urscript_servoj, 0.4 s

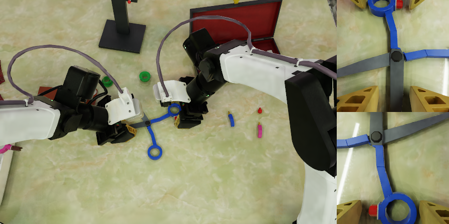R joints 28 120 79 -41 -28 -72, 327 -46 13, -11 48 -87, 98 20 -1, 59. L joints -27 102 43 0 33 42, 288 68 14, 15 -68 -72, -97 -23 1, 31. Camera 2 3 707, 42 -4 -91, -2 -100 4
servoj([0.4902, 2.0962, 1.3842, -0.7113, -0.4911, -1.2552]) # right
rq_move(93) # right
servoj([-0.4658, 1.7769, 0.7497, -0.0022, 0.5764, 0.7301]) # left
rq_move(169) # left

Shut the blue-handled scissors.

servoj([0.4754, 2.0275, 1.4441, -0.8356, -0.4878, -1.2486]) # right
rq_move(89) # right
servoj([-0.4485, 1.6482, 0.8280, -0.2448, 0.5975, 0.7749]) # left
rq_move(166) # left
